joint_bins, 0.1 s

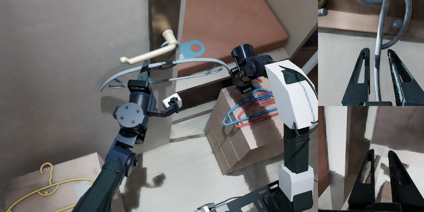R joints -7 135 -96 36 -5 79, 462 -405 160, 26 -11 -96, -97 -8 -25, 17. L joints -43 117 -91 -29 12 83, 453 -31 506, 86 -52 3, -4 -13 -99, 21. Camera 78 87 1119, 39 -16 -91, -38 -93 0

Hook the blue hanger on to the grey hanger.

125 128 124 142 127 124 43 128 125 134 125 128 128 53
